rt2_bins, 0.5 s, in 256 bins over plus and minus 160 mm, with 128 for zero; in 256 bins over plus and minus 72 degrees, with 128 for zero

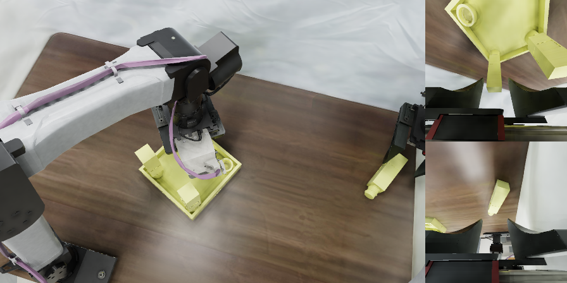R 372 -339 87, -8 2 -100, -17 -98 -1, 62. L 336 117 112, 2 1 -100, -58 81 0, 61. Camera 83 -15 683, 36 10 -93, 27 -96 0

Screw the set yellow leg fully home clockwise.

0 128 128 128 128 128 128 72 128 127 129 128 128 132 73
